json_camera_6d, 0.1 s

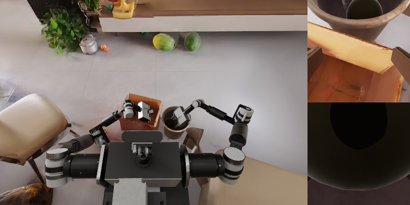R 162 187 1465, -56 60 57, -32 -79 52, 74. L 2 118 1354, 62 39 68, 7 84 -54, 73. Camera 1491, 1 -55 -84
{"right": {"position": [0.162, 0.187, 1.465], "rotation": [-0.762, -0.107, -0.638, -0.323, -0.792, 0.519], "gripper": 0.074}, "left": {"position": [0.002, 0.118, 1.354], "rotation": [0.780, -0.381, -0.497, 0.067, 0.840, -0.539], "gripper": 0.073}}

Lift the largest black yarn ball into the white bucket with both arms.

{"right": {"position": [0.166, 0.199, 1.485], "rotation": [-0.813, -0.048, -0.580, -0.323, -0.792, 0.518], "gripper": 0.074}, "left": {"position": [-0.043, 0.086, 1.367], "rotation": [0.912, -0.293, -0.287, 0.093, 0.829, -0.552], "gripper": 0.074}}
